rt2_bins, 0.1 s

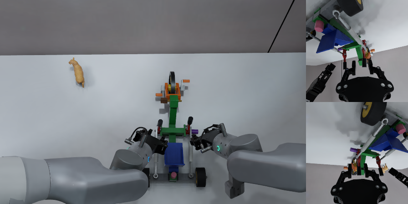R 460 -51 129, 49 25 -84, -43 90 2, 31. L 453 77 137, 58 -26 -77, 44 90 3, 32. Camera 110 81 1052, 44 0 -90, 1 -100 0

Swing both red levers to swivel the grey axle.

0 132 130 130 129 131 138 139 131 129 130 126 125 118 140
